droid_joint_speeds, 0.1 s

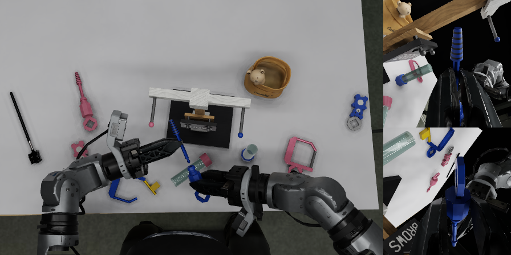R joints -15 -49 29 -24 -96 -43 -12, 179 -13 126, 16 88 -45, -52 46 72, 22. L joints -12 26 1 0 -64 59 -46, 243 26 153, 31 -95 8, -41 -6 91, 5. Camera 109 0 1028, 18 0 -98, -1 -100 0

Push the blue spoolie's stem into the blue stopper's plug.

[0.00, 0.00, 0.00, 0.00, 0.00, 0.00, 0.00, 1.00, 0.10, -0.03, -0.03, -0.07, 0.03, -0.05, 0.00, 1.00]
